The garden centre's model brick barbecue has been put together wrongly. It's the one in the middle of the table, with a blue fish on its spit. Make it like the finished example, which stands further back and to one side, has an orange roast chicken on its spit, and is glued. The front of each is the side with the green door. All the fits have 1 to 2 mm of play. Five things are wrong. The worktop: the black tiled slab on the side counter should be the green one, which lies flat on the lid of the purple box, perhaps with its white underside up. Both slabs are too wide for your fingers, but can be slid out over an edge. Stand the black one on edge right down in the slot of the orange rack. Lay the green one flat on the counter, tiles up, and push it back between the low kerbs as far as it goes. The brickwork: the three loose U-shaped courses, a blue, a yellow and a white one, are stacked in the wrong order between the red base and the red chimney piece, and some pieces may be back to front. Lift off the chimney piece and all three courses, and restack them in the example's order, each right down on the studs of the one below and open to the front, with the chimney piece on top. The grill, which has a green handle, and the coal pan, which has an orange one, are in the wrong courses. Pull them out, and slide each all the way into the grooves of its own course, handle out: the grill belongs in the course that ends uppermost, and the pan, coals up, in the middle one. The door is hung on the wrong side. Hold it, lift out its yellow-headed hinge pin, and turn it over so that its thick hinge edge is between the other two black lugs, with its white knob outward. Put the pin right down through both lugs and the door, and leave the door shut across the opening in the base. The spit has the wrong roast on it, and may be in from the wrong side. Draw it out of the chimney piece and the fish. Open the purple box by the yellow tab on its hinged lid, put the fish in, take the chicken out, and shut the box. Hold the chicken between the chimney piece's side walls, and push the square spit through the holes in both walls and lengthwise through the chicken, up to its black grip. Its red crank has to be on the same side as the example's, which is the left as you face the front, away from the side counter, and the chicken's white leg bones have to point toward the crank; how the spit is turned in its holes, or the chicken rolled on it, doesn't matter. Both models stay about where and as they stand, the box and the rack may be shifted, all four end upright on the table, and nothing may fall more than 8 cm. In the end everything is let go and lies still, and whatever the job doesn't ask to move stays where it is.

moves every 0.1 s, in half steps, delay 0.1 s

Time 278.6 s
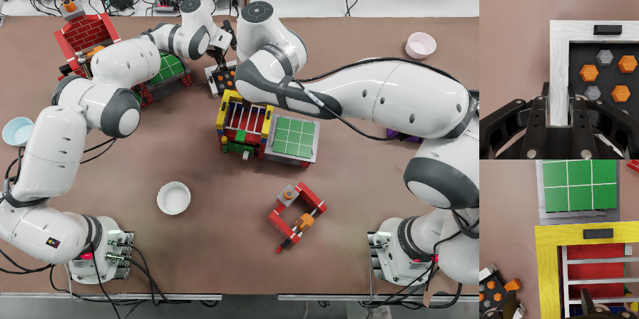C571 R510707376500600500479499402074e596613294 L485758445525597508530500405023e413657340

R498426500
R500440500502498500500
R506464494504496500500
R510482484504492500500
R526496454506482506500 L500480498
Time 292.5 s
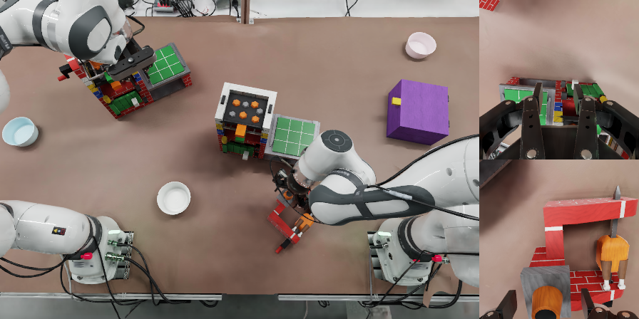C571 R539736297482596480571499430074e631595273 L425687380500600501416500446041e381594270

hold
hold
hold
hold
R500500500502500500460
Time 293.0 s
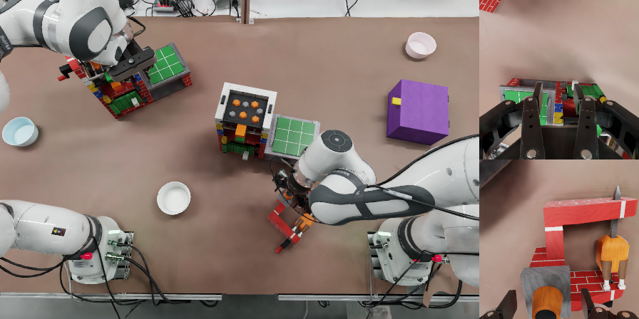C571 R539736297482596480571499430074e631595273 L425687379500600501416500446041e381594270

R500500500502500500460
R500500500502500500460
R500500500502500500460
R500500500502500500460
R500500500502500500460
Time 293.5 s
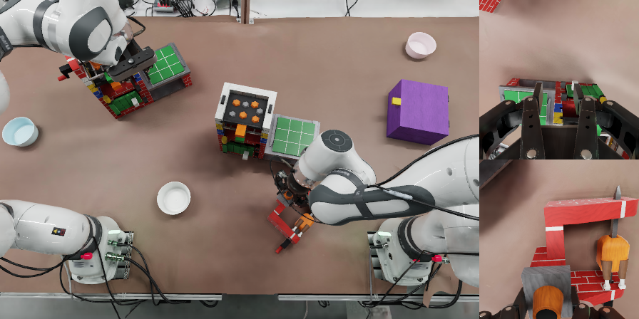C571 R539736297482596481571499430049e631595273 L425687379500600500416500446041e381594270

R500502500502500500460
hold
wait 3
R500480500
R500458500
R496430504
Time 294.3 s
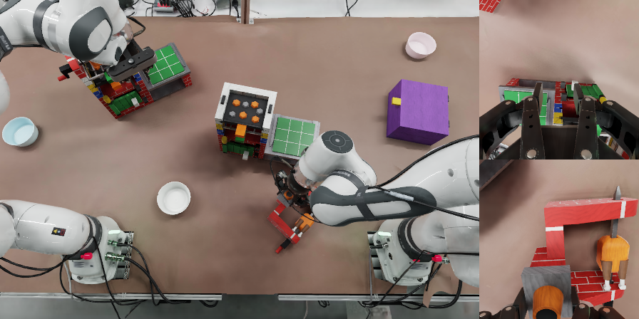C571 R539736297482597482571500430049e632594273 L425687379500600500416500446041e381594270

R492406508
R482390520494508502490
R472384532492512502490
R454366554494520502490
R441352572494526502490
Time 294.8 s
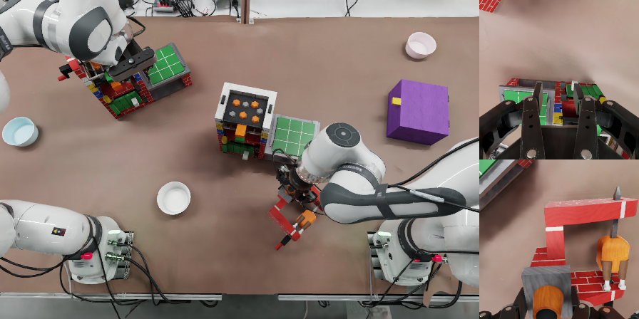C571 R538724300481597484568501427049e641594272 L425687379500600500416500446041e381594270

R429338585496532500490
R425328591496536500490
R425324591496538498490
R429322589496540498490
R435326584496542496490
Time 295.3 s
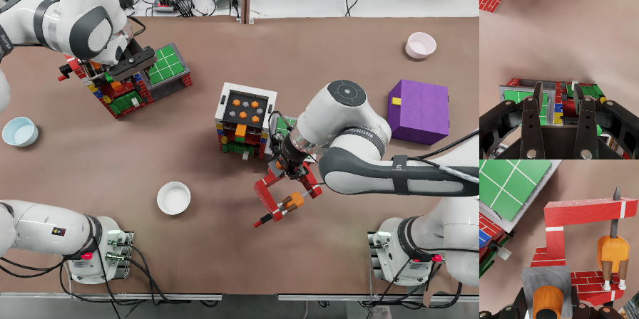C571 R527698315476596488549502413049e645594271 L425688380500600500416500446041e381594270

R439330580496542496490
R448348568496542496490
R454366558496540496490
R455384574496542494490e434500508
R455394592496542494490e418502519
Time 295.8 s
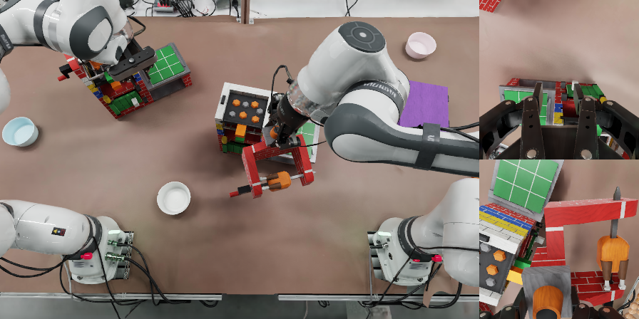C571 R521670326472596495522502403049e644594270 L425688380500600500416500446041e381594270

R447408630496542494490
R439418660496540494490
R435434678496536494490
R431446684496532494490
R435458668496526494490
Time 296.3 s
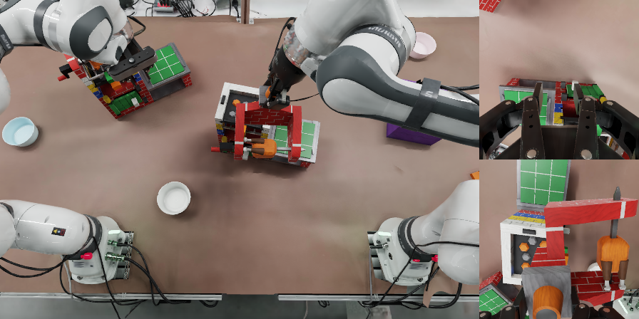C571 R516655348471596503495501400049e633595274 L425688380500600500416500446041e381594270

R437466648496520494490
R443472616494514496490
R447474592494510498490
R450482568492506500490
R454488552492504502490
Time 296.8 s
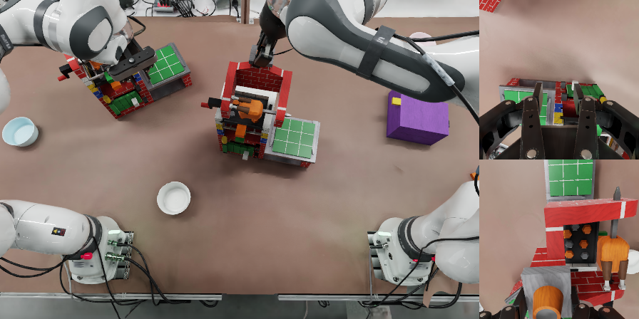C571 R511651373475597508480503402049e617599285 L425688380500600500416500446041e381594270

R460510534492500502490
R466530524492500502490
R470542512492498502490
R470544508494498504490
R472540506494496506490
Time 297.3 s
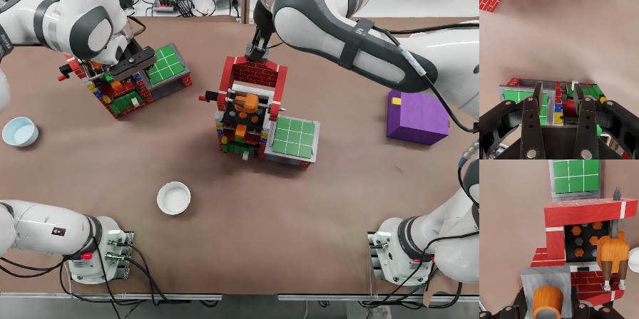C571 R509656379477597508478503403049e612602289 L425688380500600500416500446041e381594270

R474534502494496506490
R476522500494496506490
R476514498494496506490
R474506498494494506490
R474500498496494506490
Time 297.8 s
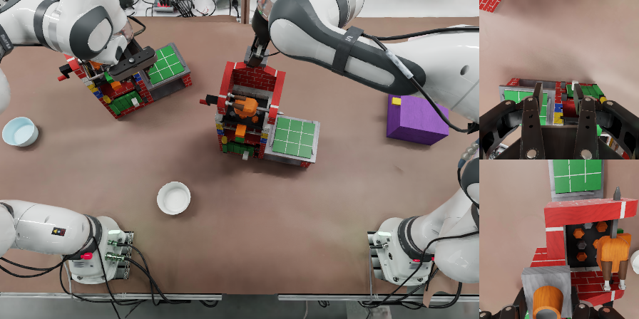C571 R509661379477597508477502403049e611602289 L425688380500600500416500446041e381594270

R474498498496494506490
R474496498496494506490
R474498498496494506490
R474498498496494506490
R476498500496494506490
R482498504
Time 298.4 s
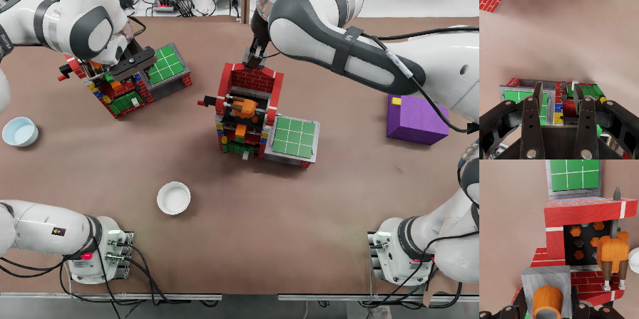C571 R508662378476597506478500402049e611603290 L425688380500600500416500446041e381594270

R488498508
R492496510
R496496506
hold
R502498498
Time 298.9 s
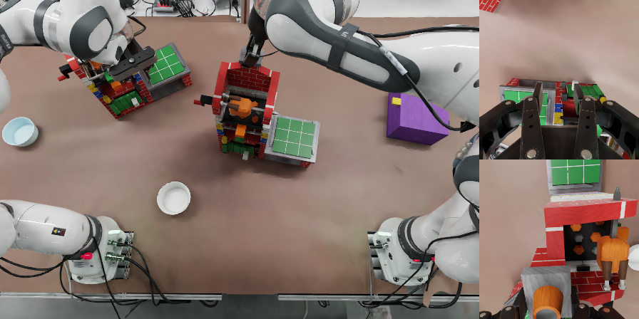C571 R506662380474596506479500402049e609604290 L425688380500600500416500446041e381594270

R506500494
R506500494
R506500494
R504500496
R504498498
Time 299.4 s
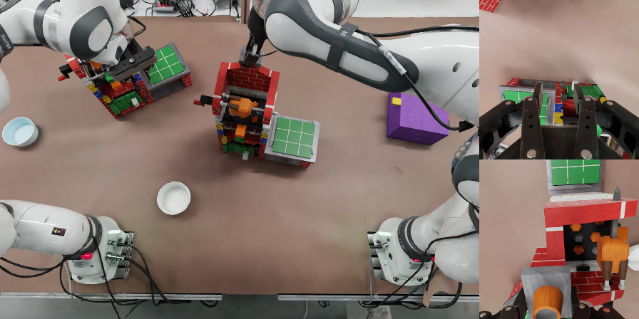C571 R506662379474596505480500402049e609604291 L425688380500600500416500446041e381594270

R504498498
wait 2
R504504498
R506510498500502500490
R508512498
R508516498
R506518498
R506516498
R506514496
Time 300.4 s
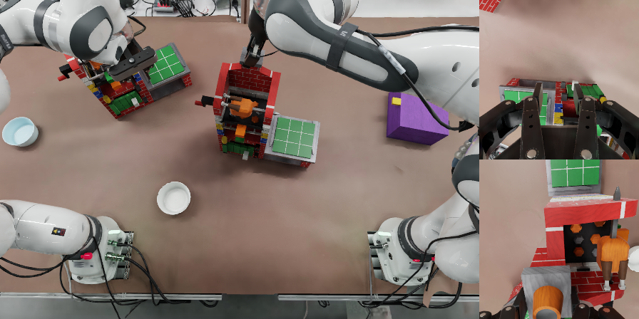C571 R506663379475597504479499402049e609604291 L425688380500600500416500446041e381594270

R506514496
R504514498
R504514498
R504514498
R504514498
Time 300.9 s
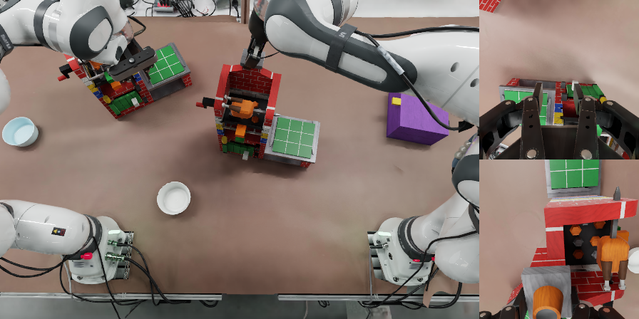C571 R507664379475597504479499402049e609604291 L425688380500600500416500446041e381594270

R502514498
R502514500
R500514500
R498516500504502500490
R500516498
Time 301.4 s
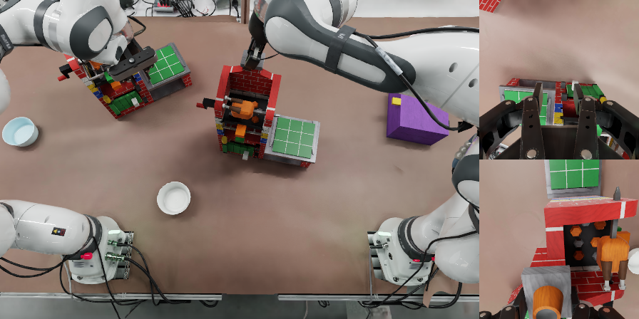C571 R507665379476597504479499402049e609604291 L425688380500600500416500446041e381594270

R500514498
R500514500
R502514500
R502514500
R502514500
R502512500
R504506498
R506500500
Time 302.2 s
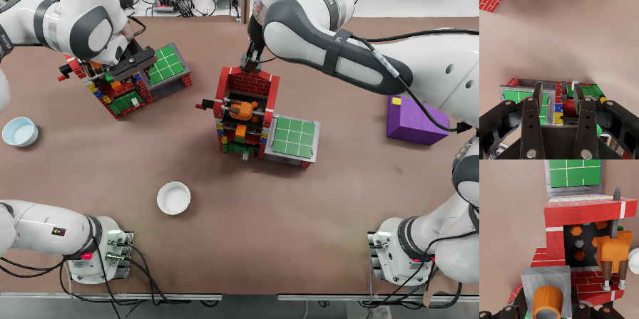C571 R506667379475597504479499402049e609604290 L425688380500600500416500446041e381594270

R506500500
R506500500
R504502500
R504502500
R504502500
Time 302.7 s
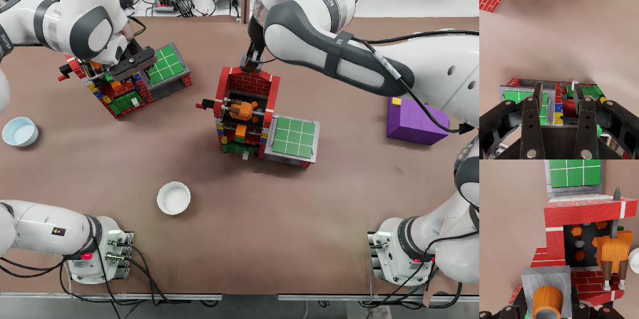C571 R506666379475597506478500402049e610603290 L425688380500600500416500446041e381594270

R504502500
R502502502
R502502502
R502502502
R502502502500498500518
R502502502500498500518
R502502502500498500518
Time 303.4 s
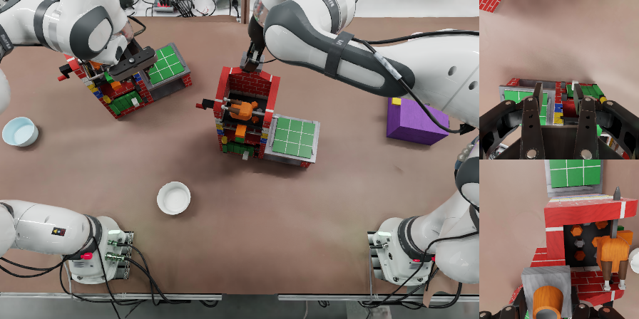C571 R507666379475597506478500402051e610603290 L425688380500600500416500446041e381594270

R502504500500498500514
R502506500
R502508500
R500508500
R500506500
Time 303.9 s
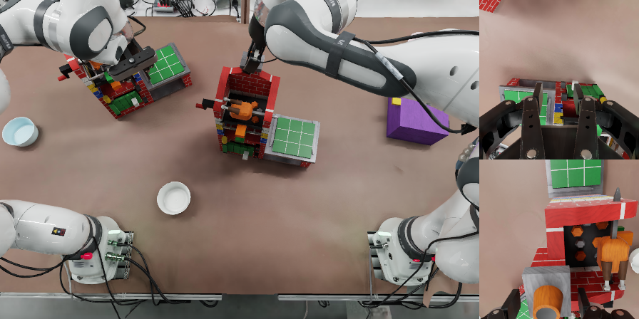C571 R507666379475597506478501402067e610603290 L425687380500600500416500446041e381594270

R498504500
hold
hold
R502476498
R508452496
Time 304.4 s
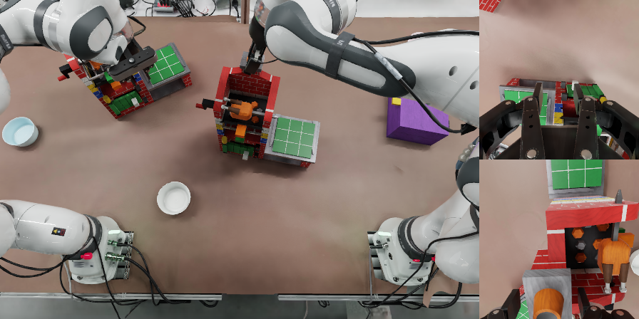C571 R507667379476597506479501402067e610603290 L425687380500600500416500446041e381594270

R514430494
R518418492
R518424488
R516436488500498494500
R508456482504492490500
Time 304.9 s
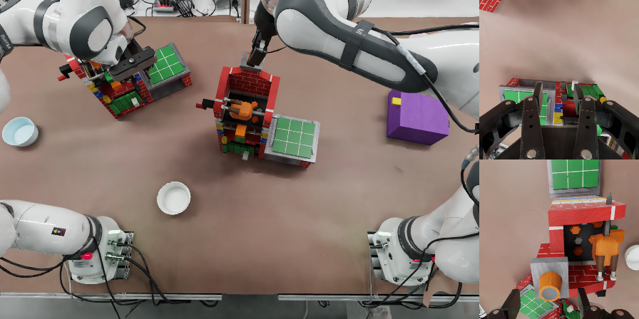C571 R509656378473596507479501402067e613602288 L425687380500600500416500446041e381594270

R502472474506488488500
R494478444518474478500
R487478416526460470500
R481480378538442460500
R479484354546430452500
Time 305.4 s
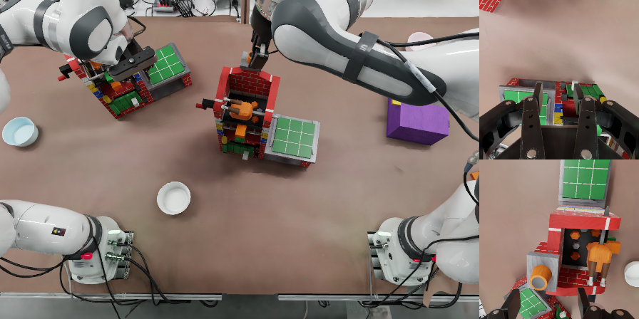C571 R508651371483597514495513401067e613600285 L425687380500600500416500446041e381594270

R485510352546424448500
R491534360546424446500
R499570392540428444500
R503596418536432442500
R504622440536432436500
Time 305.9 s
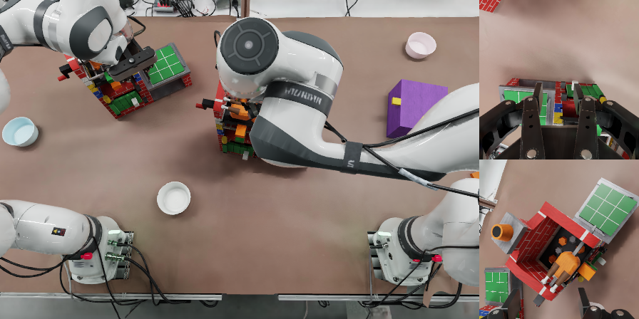C571 R502655344501592540549534420067e615598276 L425687380500600500416500446041e381594270

R498638450538428432500
R490634462534434436500
R482628468530440440500
R482602482526452448500
R480580492522462456500
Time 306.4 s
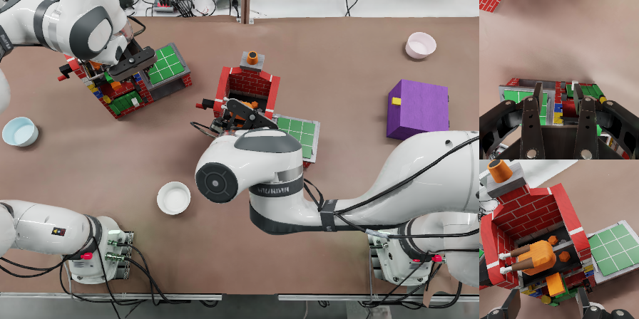C571 R502679333514577563589518458067e610600272 L425687380500600500416500446041e381594270

R482558498518472468500
R484542502514478474500
R490536510512484480500
R492534518510488484500
R496538532508492490500
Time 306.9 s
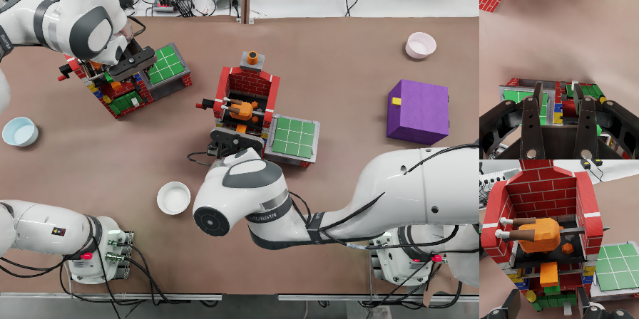C571 R501691331516567572597503476067e604602272 L425687380500600500416500446041e381594270

R496542544506496494500
R498538548
R498534552
R498528550
R498526546
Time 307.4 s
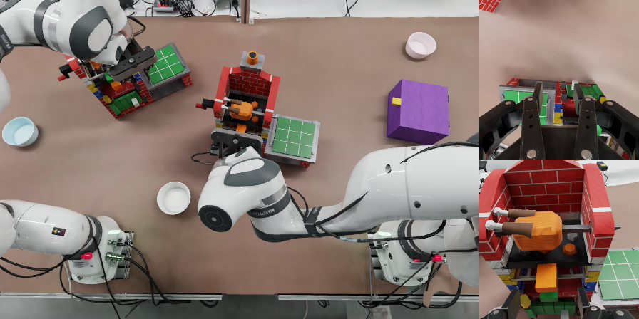C571 R502697336516566574598499480067e602604273 L425687380500600500416500446041e381594270

R496524542
R496524540
R494520534
R494518532
R494512526
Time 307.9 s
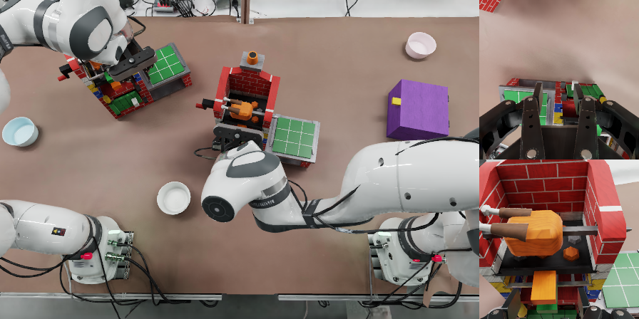C571 R503701340516566574598499480067e601604274 L425687380500600500416500446041e381594270

R492508522
R492504518
R492504518
R492504518
R492504518
R492504516
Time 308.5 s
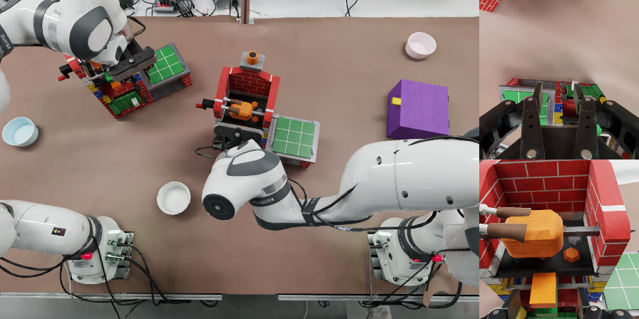C571 R504702342516565574598499480067e600605275 L425687380500600500416500446041e381594270

R490502510
R490500504
R490496500
R492496498
R496496498
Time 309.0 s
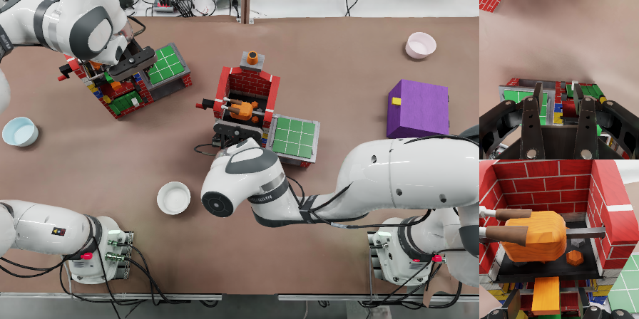C571 R503703344516565574598500479067e599605275 L425687380500600500416500446041e381594270

hold
R504498500
R506498500
R506498500
R506498500
R504498498
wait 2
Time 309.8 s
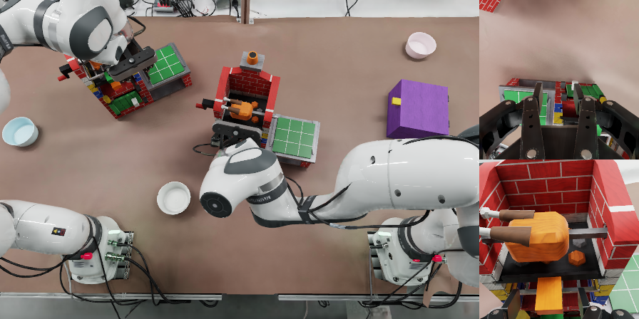C571 R502702344516564575598500479067e599606275 L425687380500600500416500446041e381594270

hold
hold
hold
R500500500498500500460
R502500500498500500460
R502500500498500500460
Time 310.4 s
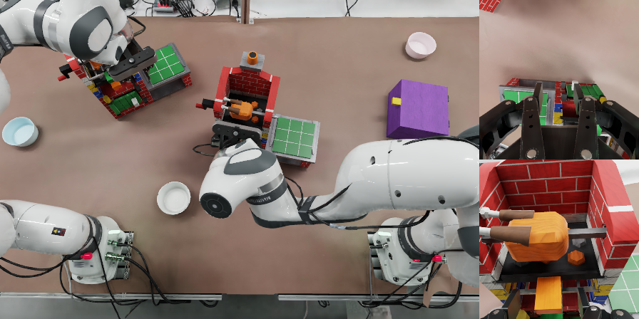C571 R502702343516564575598500479050e599606275 L425687380500600500416500446041e381594270

R502500500498500500460
R502500500498500500466
R502500500498500500471
R502500500498500500471
R502500500498500500471
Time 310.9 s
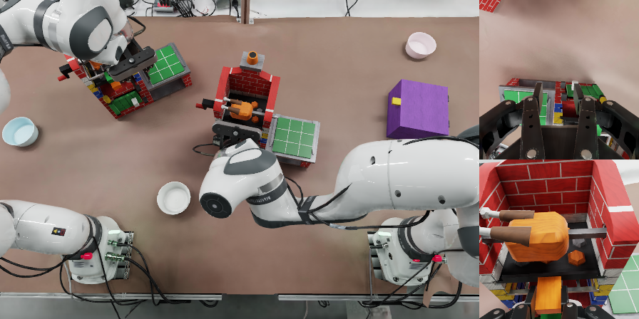C571 R502702343516564575598500479029e599606275 L425687380500600500416500446041e381594270

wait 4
R500500490
R498500480
R494500462
R490500442
R485500422
R483500410
R483500406
R483500408
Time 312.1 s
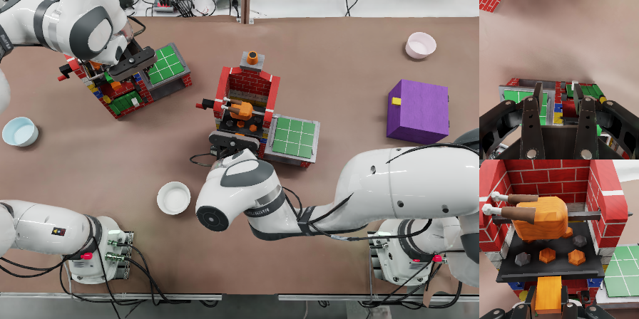C571 R500702334516566574598499480029e598606273 L425687380500600500416500446041e381594270

R481500412
R481500416
R479500418504504500490
R479502418504504500490
R477504418504506500490
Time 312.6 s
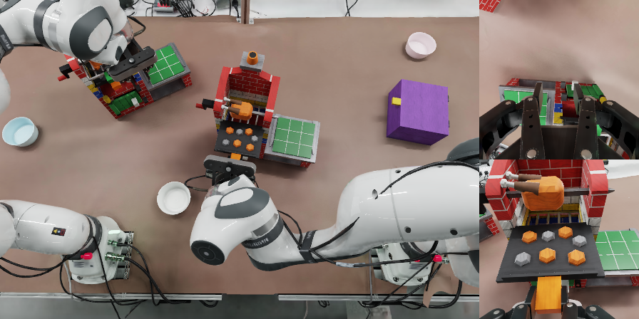C571 R498702318515566574598499481029e597606269 L425687380500600500416500446041e381594270

R475506418504506500490
R475510428504504500490
R478514438504504500490
R482536454506504500490
R488554466506506500490
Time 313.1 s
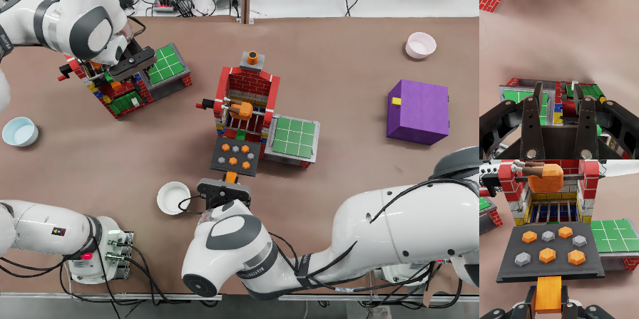C571 R495702305515566574598498481029e594608265 L425687380500600500416500446041e381594270

R492576480506506500490
R492590488506504502490
R492586500506502502490
R488576510506500504490
R492552530508500504490
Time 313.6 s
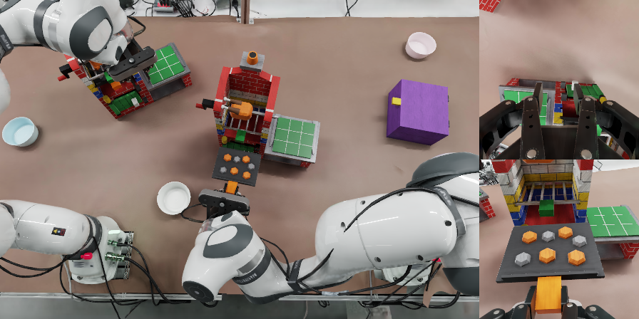C571 R495715302518565574598497478029e588612265 L425687380500600500416500446041e381594270

R492530546508498504490
R492514546508498506490
R494506544508496506490
R496506536508494506490
R498506532506494504490
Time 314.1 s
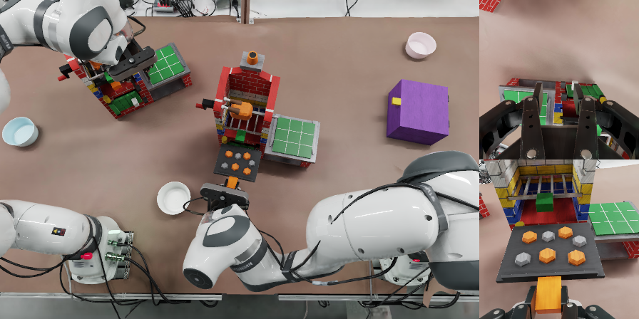C571 R496720307520565574597497476029e586614266 L425687380500600500416500446041e381594270

R500506526506494504490
R500504524506494504490
R500502524506494504490
R500500524506494504490
R500500524508492502490
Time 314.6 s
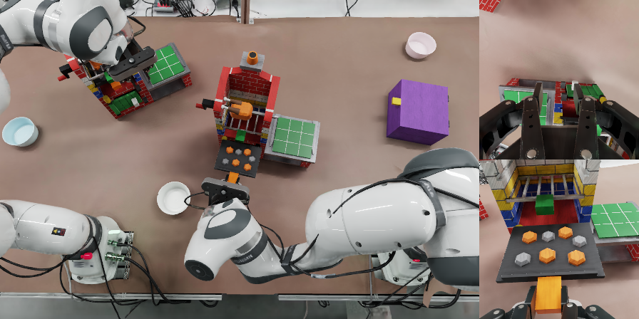C571 R496722311520565573597497476029e586614267 L425687380500600500416500446041e381594270

R500498522508492502490
R500498516506492502490
R500498512506492502490
R498498510506492502490
R498498510506492502490
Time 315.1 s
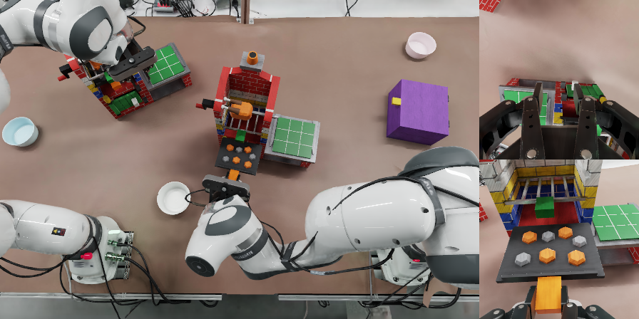C571 R496722313520564574597498476029e586614268 L425687380500600500416500446041e381594270

R498498508506492502490
R498496508506492502490
R500498506504494502490
R502496504
R504494502
R504492500
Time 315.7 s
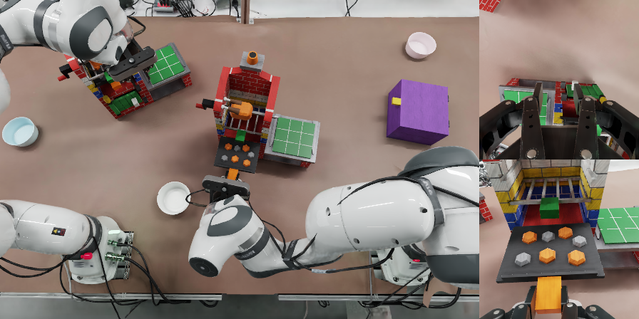C571 R496722314517563576598498479029e586614268 L425687380500600500416500446041e381594270

R502494498
R500496498
hold
hold
hold
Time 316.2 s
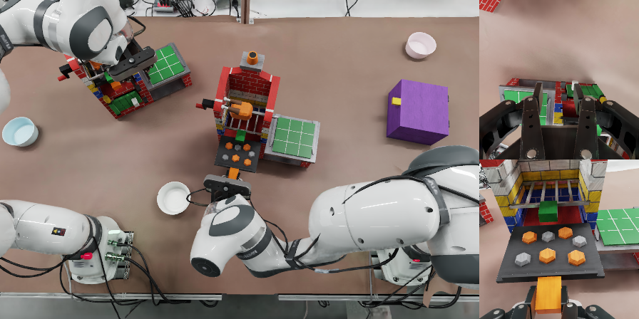C571 R496721314517563576598499479029e587613268 L425687380500600500416500446041e381594270

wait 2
R498504502
R498506508498500502490
R498508510
R500508512496502502490
R500504510
R500502506
R502502504
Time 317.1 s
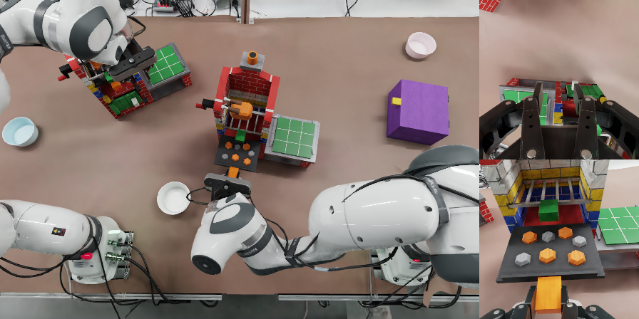C571 R496722315516564575598500479029e587613268 L425687380500600500416500446041e381594270

hold
hold
hold
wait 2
R500502496
R500502494
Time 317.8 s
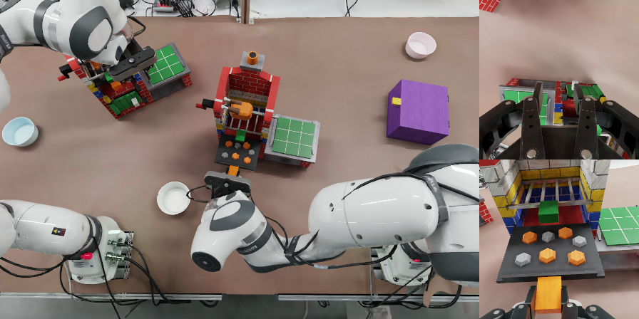C571 R496722316516564575598500479029e587613269 L425687380500600500416500446041e381594270

R500502494
R502502494
R502500496
hold
hold
R504498504
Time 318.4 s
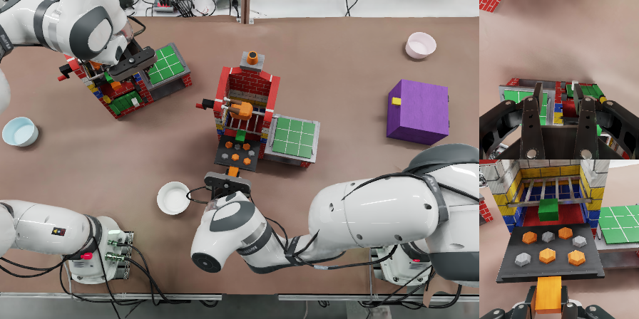C571 R496722316516565575598500479029e587613269 L425687380500600500416500446041e381594270

R504498510
R504498514
R504498514
R504498516
R504498516
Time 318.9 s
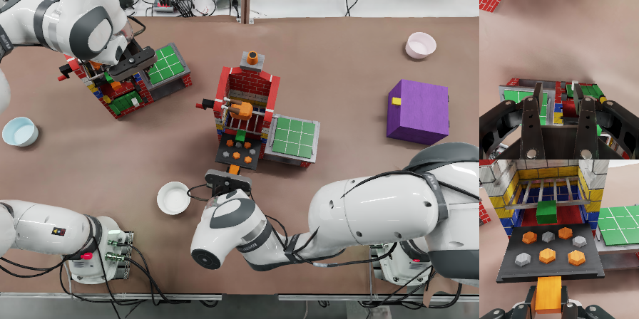C571 R497722317517565574597500477029e587613269 L425687380500600500416500446041e381594270

R504498518
R504500522
R506500522
R506502522
R508502522
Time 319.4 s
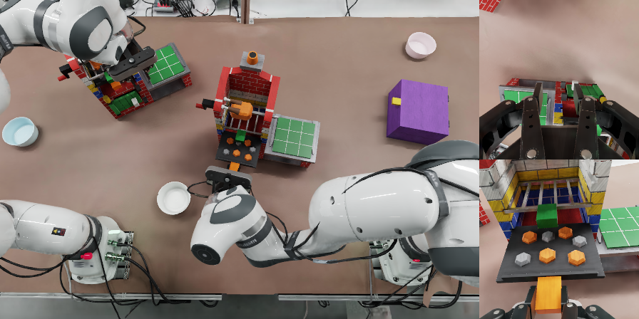C571 R497722319517565574597500477029e588613270 L425687380500600500416500446041e381594270

R506502518
R506500514
R506500512
R504500512
R504500512
R504500512
R504500510
